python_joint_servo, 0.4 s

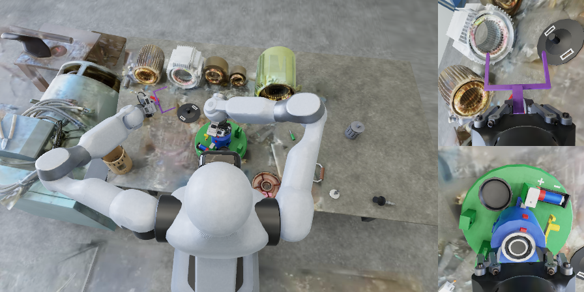R joints 44 77 -88 91 -1 -2 -68, 511 -7 151, 25 -6 -97, 25 97 0, 61. L joints -18 -23 68 -93 -27 29 10, 655 349 162, 73 -8 -68, -66 -36 -67, 18. Camera -170 2 1291, 46 0 -89, 2 -100 1
right.servo_j([0.770, 1.344, -1.544, 1.583, -0.011, -0.039, -1.181])
right.gripper.move(0.061)
left.servo_j([-0.315, -0.402, 1.194, -1.618, -0.475, 0.500, 0.180])
left.gripper.move(0.018)

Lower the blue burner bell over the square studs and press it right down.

right.servo_j([0.763, 1.344, -1.546, 1.581, -0.010, -0.037, -1.179])
right.gripper.move(0.021)
left.servo_j([-0.435, -0.538, 1.264, -1.502, -0.359, 0.426, 0.536])
left.gripper.move(0.000)
